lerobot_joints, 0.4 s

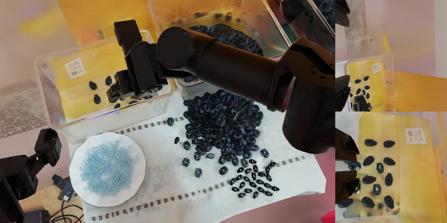R joints -67 -7 79 -42 -118 38 -38, 577 13 49, 30 24 -93, -1 -97 -25, 16. L joints -2 19 9 -141 48 81 22, 481 232 240, 81 -11 -58, -14 -99 -1, 82. Camera 172 46 879, 35 -14 -92, -37 -93 0
{"right_j1.pos": -67.1, "right_j2.pos": -7.0, "right_j3.pos": 78.6, "right_j4.pos": -42.0, "right_j5.pos": -118.3, "right_j6.pos": 38.4, "right_j7.pos": -37.6, "right_grip.pos": 20, "left_j1.pos": -2.2, "left_j2.pos": 19.3, "left_j3.pos": 9.4, "left_j4.pos": -141.0, "left_j5.pos": 47.9, "left_j6.pos": 81.4, "left_j7.pos": 22.2, "left_grip.pos": 100}

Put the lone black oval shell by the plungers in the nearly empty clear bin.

{"right_j1.pos": -67.7, "right_j2.pos": -3.2, "right_j3.pos": 80.3, "right_j4.pos": -34.2, "right_j5.pos": -116.7, "right_j6.pos": 39.3, "right_j7.pos": -33.1, "right_grip.pos": 33, "left_j1.pos": -2.2, "left_j2.pos": 19.3, "left_j3.pos": 9.4, "left_j4.pos": -141.0, "left_j5.pos": 47.9, "left_j6.pos": 81.4, "left_j7.pos": 22.2, "left_grip.pos": 100}
